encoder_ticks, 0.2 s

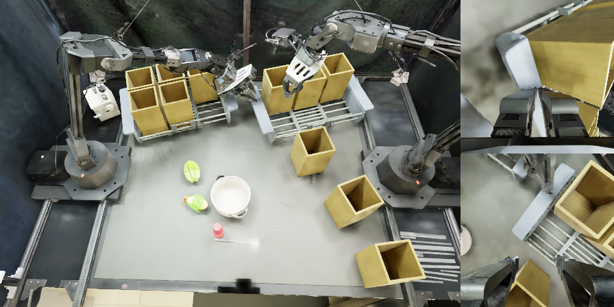R joints -29 -6 11 4 70 8, 169 -128 221, 4 27 -96, 80 -58 -13, 44. L joints 36 24 8 -58 34 -3, 247 -34 93, -4 -73 -69, -6 -68 73, 0. Camera -380 9 831, 49 4 -87, 4 -100 -3
1713,1982,2176,2094,2842,2140,44,2456,2321,2135,1389,2434,2011,0

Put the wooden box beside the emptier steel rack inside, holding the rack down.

1813,1953,2216,2035,2890,2409,44,2459,2331,2149,1398,2434,2016,1
